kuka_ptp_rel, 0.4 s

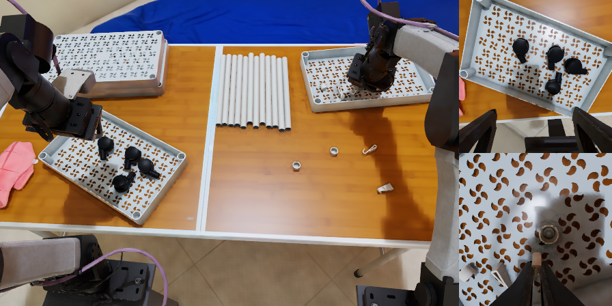R joints 7 139 112 -46 0 27, 534 -246 32, 30 3 -95, -32 -94 -13, 7. L joints 10 74 67 -71 0 14, 244 356 193, 21 5 -98, -6 -100 -6, 69. Camera -73 2 704, 49 9 -87, 10 -99 -5

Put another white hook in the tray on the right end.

R: PTP_REL {A1 0.03, A2 -1.74, A3 1.51, A4 -3.21, A5 0.02, A6 0.27}
R: GRIP(30.3)
L: GRIP(70.1)
